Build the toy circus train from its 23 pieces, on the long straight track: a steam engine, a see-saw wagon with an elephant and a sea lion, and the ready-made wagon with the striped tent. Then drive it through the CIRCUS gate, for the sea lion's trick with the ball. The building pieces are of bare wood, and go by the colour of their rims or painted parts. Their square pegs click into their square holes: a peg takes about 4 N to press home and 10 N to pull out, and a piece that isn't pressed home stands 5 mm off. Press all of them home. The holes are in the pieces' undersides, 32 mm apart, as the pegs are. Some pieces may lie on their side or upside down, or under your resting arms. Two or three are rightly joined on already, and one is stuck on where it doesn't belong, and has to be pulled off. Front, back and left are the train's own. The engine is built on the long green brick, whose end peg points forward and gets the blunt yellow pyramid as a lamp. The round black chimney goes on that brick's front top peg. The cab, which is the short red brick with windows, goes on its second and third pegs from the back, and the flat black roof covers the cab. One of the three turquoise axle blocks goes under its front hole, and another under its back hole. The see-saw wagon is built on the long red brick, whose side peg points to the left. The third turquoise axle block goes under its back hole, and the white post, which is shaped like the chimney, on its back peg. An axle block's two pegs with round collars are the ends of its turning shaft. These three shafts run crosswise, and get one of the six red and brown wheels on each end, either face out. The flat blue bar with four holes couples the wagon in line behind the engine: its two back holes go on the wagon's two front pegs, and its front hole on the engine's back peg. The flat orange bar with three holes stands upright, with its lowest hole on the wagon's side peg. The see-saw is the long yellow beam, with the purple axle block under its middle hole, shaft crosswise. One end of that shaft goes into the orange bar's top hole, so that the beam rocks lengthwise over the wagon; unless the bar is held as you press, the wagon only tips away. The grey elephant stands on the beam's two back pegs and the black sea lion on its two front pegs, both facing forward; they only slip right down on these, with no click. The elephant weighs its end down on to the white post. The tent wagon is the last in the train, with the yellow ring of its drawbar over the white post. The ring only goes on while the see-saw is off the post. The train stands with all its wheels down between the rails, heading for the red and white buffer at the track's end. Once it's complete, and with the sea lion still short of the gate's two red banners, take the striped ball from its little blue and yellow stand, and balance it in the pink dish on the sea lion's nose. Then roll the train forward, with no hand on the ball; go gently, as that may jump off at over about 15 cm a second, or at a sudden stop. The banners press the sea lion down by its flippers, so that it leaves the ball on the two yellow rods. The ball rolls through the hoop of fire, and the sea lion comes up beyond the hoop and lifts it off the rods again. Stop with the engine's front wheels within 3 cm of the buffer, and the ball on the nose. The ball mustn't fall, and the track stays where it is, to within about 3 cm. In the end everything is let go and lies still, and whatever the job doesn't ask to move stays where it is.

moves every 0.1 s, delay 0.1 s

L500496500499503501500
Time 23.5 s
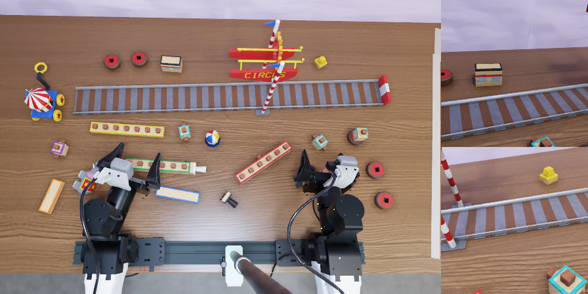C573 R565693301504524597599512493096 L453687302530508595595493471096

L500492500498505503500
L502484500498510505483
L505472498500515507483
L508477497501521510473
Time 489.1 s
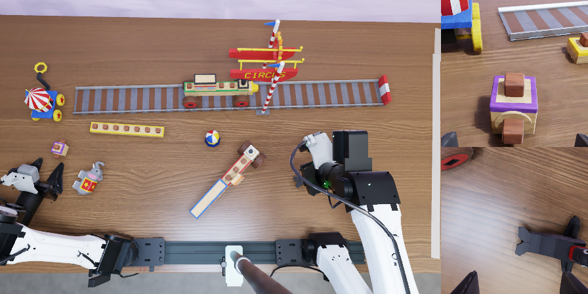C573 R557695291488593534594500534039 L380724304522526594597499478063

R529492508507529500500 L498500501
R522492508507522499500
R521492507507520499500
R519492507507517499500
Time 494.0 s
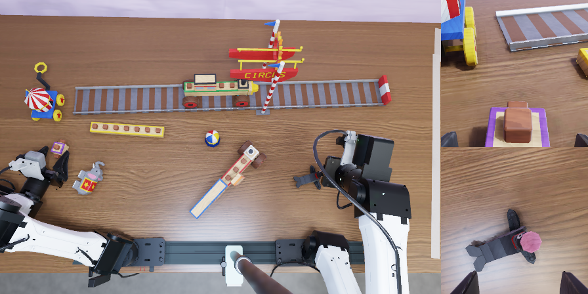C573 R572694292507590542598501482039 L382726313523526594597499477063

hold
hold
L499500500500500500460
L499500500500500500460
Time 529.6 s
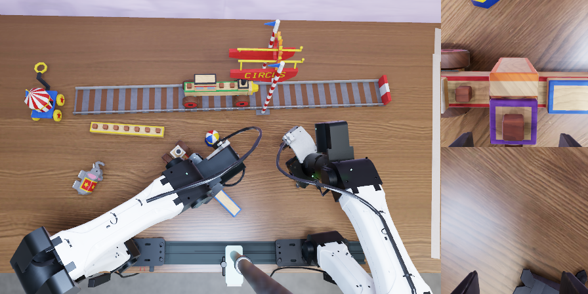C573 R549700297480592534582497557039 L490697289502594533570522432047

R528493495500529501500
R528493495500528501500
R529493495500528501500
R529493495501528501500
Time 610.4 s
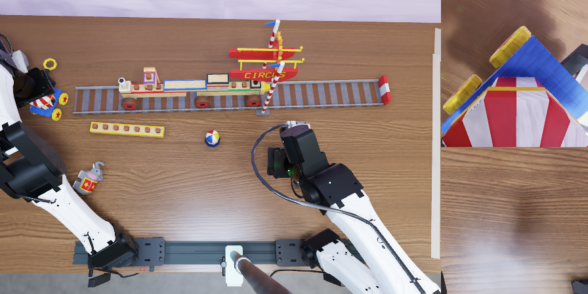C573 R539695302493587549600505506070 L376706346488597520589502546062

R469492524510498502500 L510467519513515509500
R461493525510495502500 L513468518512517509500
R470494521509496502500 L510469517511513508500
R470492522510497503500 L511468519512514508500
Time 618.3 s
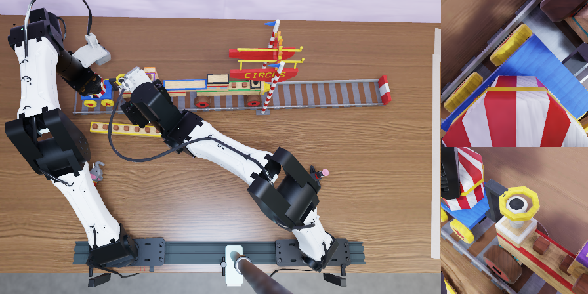C573 R444691342444550565576500565070 L410707356512599511573499431062

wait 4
L499501500
L499502500
L498503500
L498504499
L498504499
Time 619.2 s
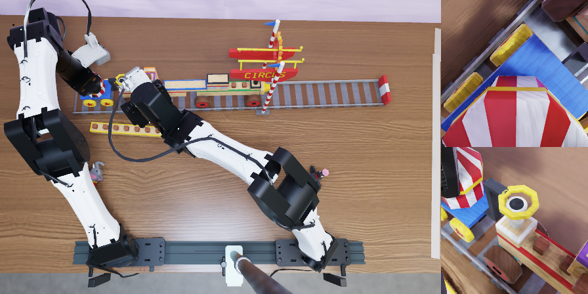C573 R444691342444550565576500565070 L410707356512599511572499431062

L498504499
L498502500
L498502500
hold
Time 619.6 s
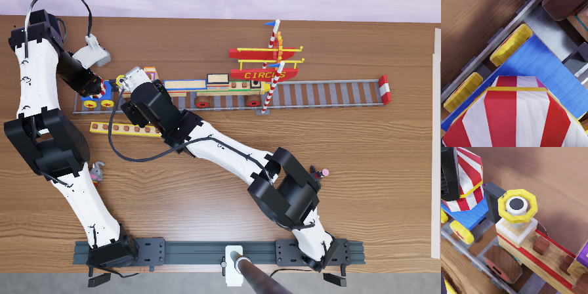C573 R444691342444550565576500565070 L410708356512599511572499431062

hold
hold
L498500499
hold
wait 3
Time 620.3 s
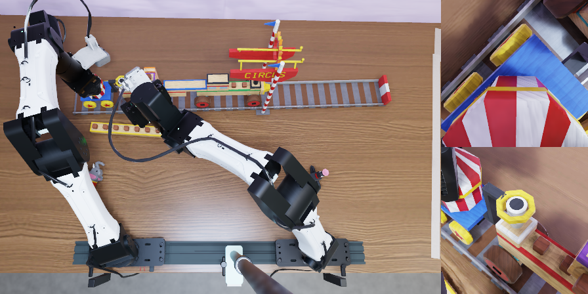C573 R444691342444550565576500565070 L409709355512599511573499431062

hold
L500501500500500501500
L501503499499500502500
L501507499
L501509499
L500509499499499502500
L500509500
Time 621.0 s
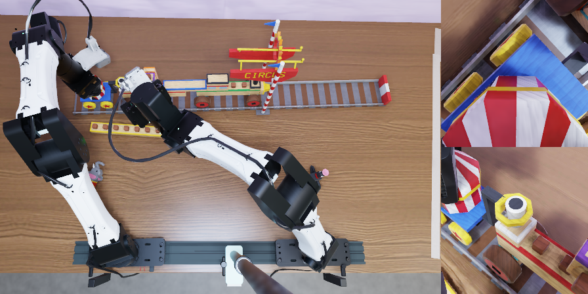C573 R444691342444550565576500565070 L409710355511599511573500431062

L500509500
L501508500
L501507500
L501506501
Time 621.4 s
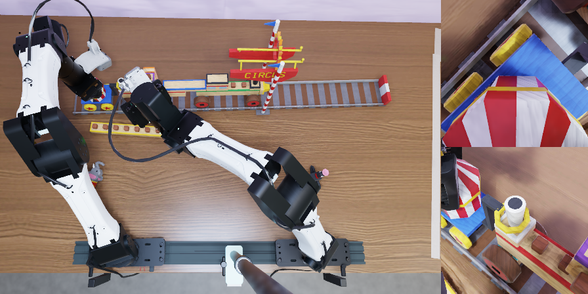C573 R444691342444550565576500565070 L408713355510599511573500431062

L502504501
L502503500
L502502500
L503502500
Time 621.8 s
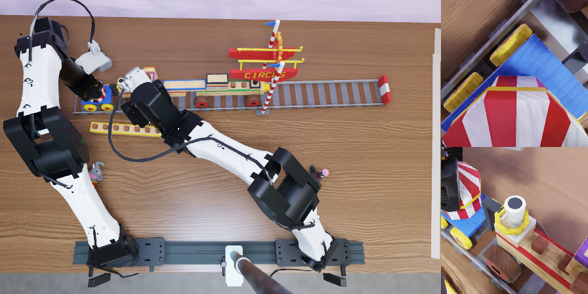C573 R444691342444550565576500565070 L408714355509599511573501431062

L503501500
L503501499
L502501500
L502501500
L502501500
L502501500
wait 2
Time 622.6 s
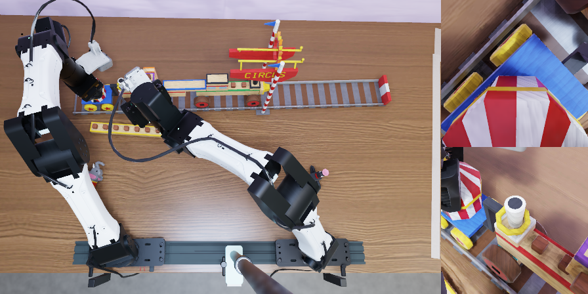C573 R444691342444550565576500565070 L408714355509599511573501432062

hold
hold
L500501500500500499518
L500501500500500499518
L500501500500500499512
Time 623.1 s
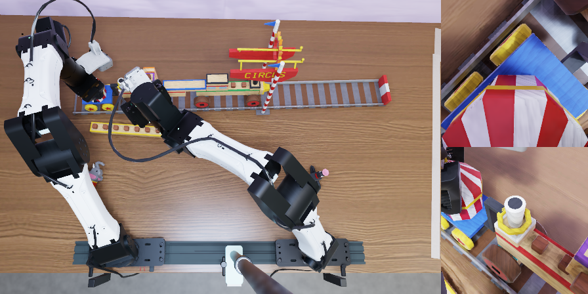C573 R444691342444550565576500565070 L408714355509599511573501432073

hold
hold
hold
hold
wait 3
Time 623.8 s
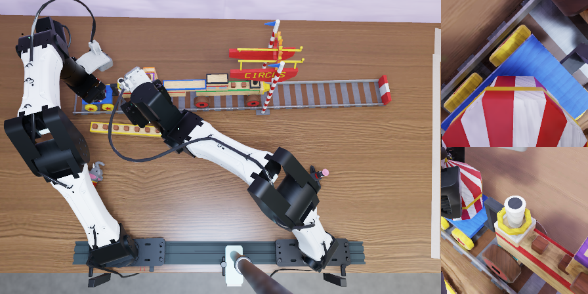C573 R444691342444550565576500565070 L409714355509599511573501432079

hold
R510500496499501500500 L496494496
R519501493498502500500 L492486491
R532501487497504499500 L487476485
R540495484497506500500 L481465481
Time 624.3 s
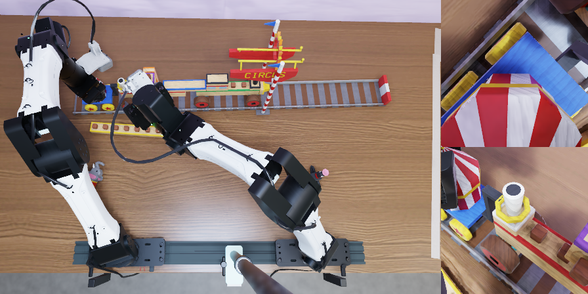C573 R447694340445553564576500565070 L408713354510599510573499432079

R535487489498507502500 L483466483
R538485491498508503500 L485465481501504502500
R541490490497509502500 L488468477499508502500
R548498486495510500500 L488468474498510502500
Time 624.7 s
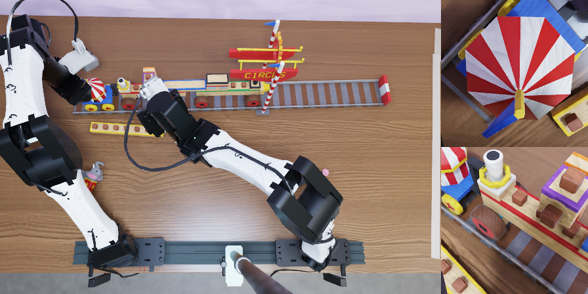C573 R457692335448555565579502562070 L403703349509599512573501432079

R536498491496508500500 L490476479498508502500
R537499490496509500500 L501489475499511502495
R540501488495509499500 L512502471498514503495
R549505484493510498500 L520511466498517503490
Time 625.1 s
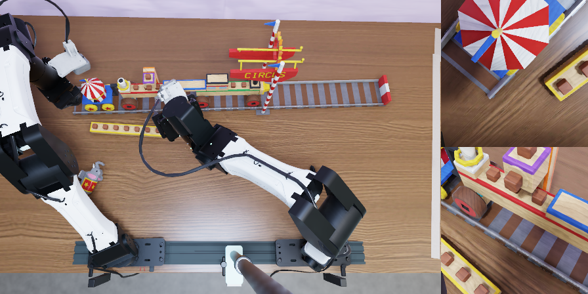C573 R467692332452558566583504556070 L401697342510599510568501427076

R539501489495509498500 L514508480500513504493
R540501489495509498500 L514510487501514505490
R542504486494510498500 L514514488501515506490
R550509481492511497500 L518519482500517506491
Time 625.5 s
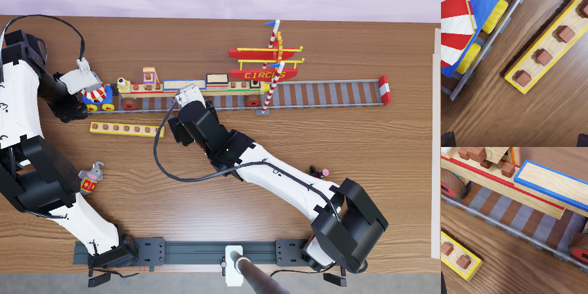C573 R478691328458561567587506549070 L407700333510599507558500419063

R540506486493509497500 L513513487500514505495
R540505487494510497500 L512511490501514505490
R543507485493510497500 L513513489501515505490
R551511480491511496500 L518518482500517505491
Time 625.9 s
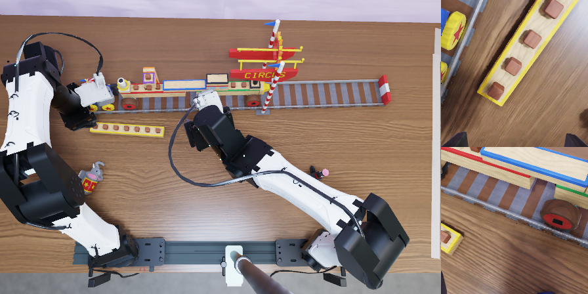C573 R489690325463565567590508542070 L413704328509599505547500412051

R542508485493510496500 L514514486499514505500
R541507485493510497500 L514513489500514505500
R543510482492510496500 L515514490501514506500
R551513479490511495500 L521519484499516506500
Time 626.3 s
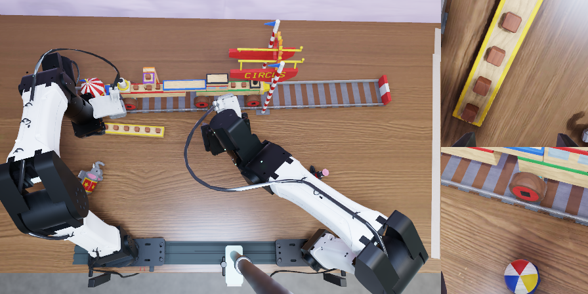C573 R500690321470569566594509534070 L419708323508600504534501406045

R541511483492509496500 L515514488499513505500
R540510482492509496500 L515509500500513505500
R542513480491509496500 L516506508500513505500
R550514477490511495500 L522506511499515505500
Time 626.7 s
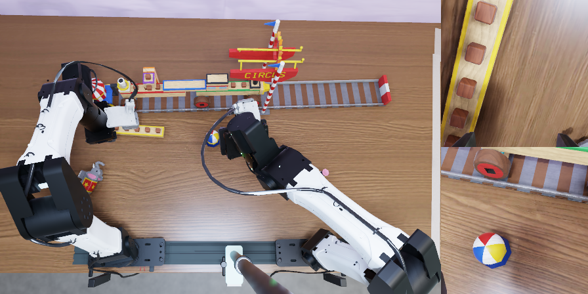C573 R511690317477573564596509525070 L426711320506600502521501402045

R540512480491509496500 L517506508499512504500
R538512479491508496500 L510508514498511504500
R541514478490508496500 L506511517497510504500
R548514475489509496500 L506513523496512505500
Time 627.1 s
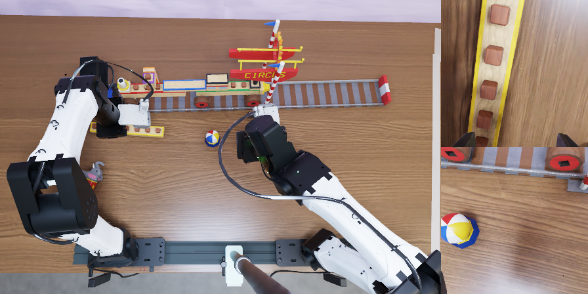C573 R522690313484577562598508515070 L433710324504600504509504400045

R537512478491507497500 L506512515496510504500
R535512477490506497500 L502517505495509504500
R537515475489506496500 L498523497495507504500
R546516473488508496500 L497528497495508504500
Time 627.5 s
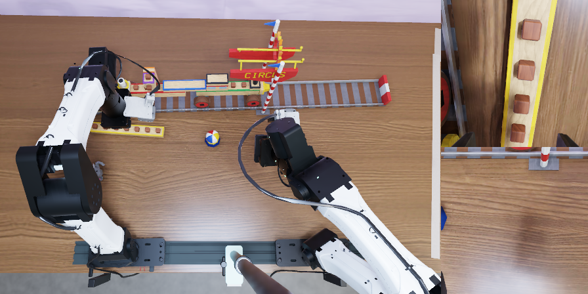C573 R534690310490580559600508506070 L435712330503600504501504400045

R535514476490505496500 L498527497495506503500
R534514475490503496500 L498526495495505503500
R535515474489503496500 L498524495496504503500
R543515472489505496500 L498524495496504503500
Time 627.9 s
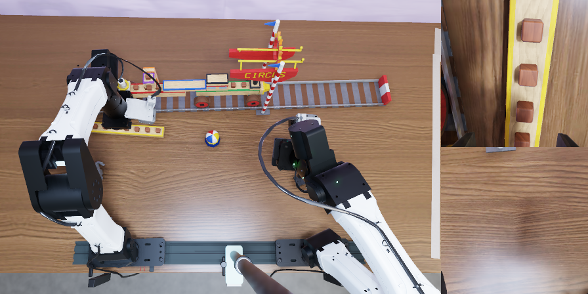C573 R546690306497583555600506496070 L435715331503600504497504400045

R531513476490503497500 L499521495496503503500
R528513475490501498500 L499519495495503503500
R527514476490500498500 L499517494495502503500
R530513476490501498500 L499516493495502503500
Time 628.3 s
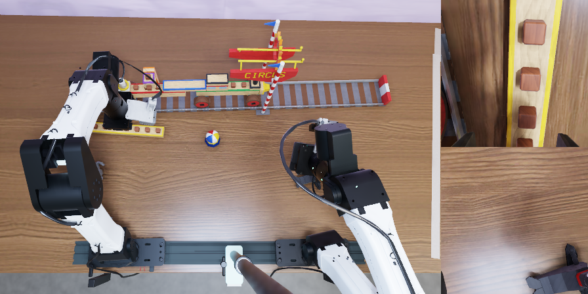C573 R557691301502586551599504488070 L435717331502600504496504400045

R519512479492499498500 L499515493495502502500
R513513481492498499500 L499515493495502502500
R511512482493498500500 L499513493495502502500
R513512483493499500500 L499509495497501502500
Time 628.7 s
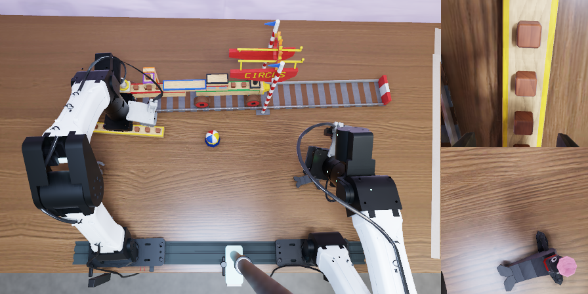C573 R565691298505588548599502484070 L435720330501600502495502400045

R511511484493499500500 L499503498
R507512485494498500500
R506511486494498500500
R505510487495498500500
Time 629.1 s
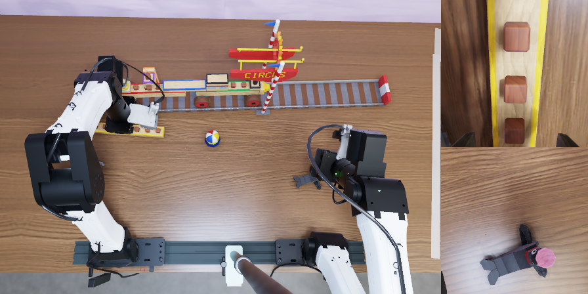C573 R569691296507589546598502482070 L434721329500600500494500400045

R505510487495498500500
R505510487495499501500
R503510488495499501500
R500510489495498501500
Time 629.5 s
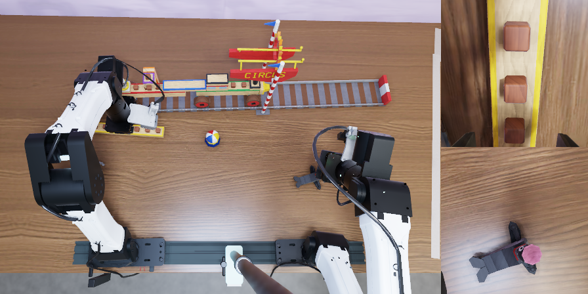C573 R572691295508589545598500481070 L434721329500600500494500400045

R498510490495498501500
R498509491496498501500
R498509491496499501500
R498509491496499501500
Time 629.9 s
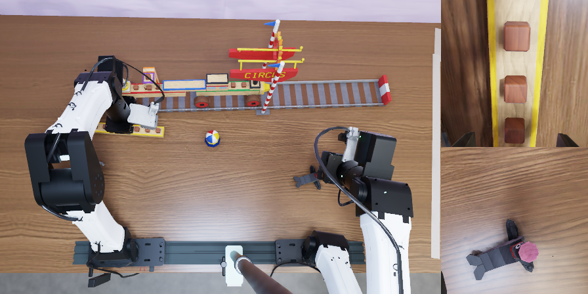C573 R573692294508589544598500482070 L434721329500600500494500400044

R498508492496499501500
R498506495
R499503497
hold
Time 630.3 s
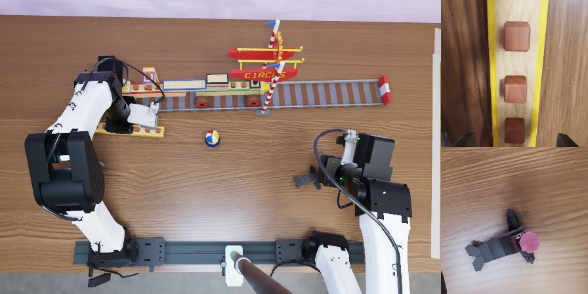C573 R572693293507591542599500483070 L434721329500600500494500400044

hold
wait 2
L500504501
L501509501
L501515501
